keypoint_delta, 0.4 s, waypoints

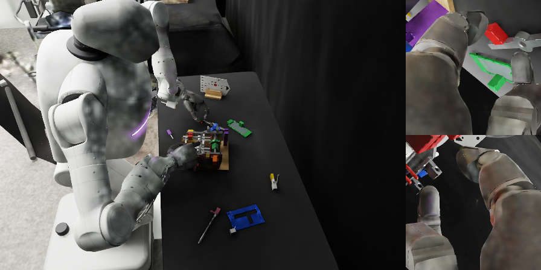R -57 913 802, 7 60 80, -100 4 6, 28, tips -46 -76 197, -43 -112 197, -24 -78 97, -5 -82 91, 16 -87 80. L -6 1011 1064, 31 78 -54, 68 22 70, 32, tips -46 74 197, -45 116 197, -25 77 99, -5 79 94, 14 83 85. Camera 1058, 0 73 69, 100 0 0

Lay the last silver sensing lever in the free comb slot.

R500500500504500500495500501t500499500i500501500 L493513503507498507515504511i500500500
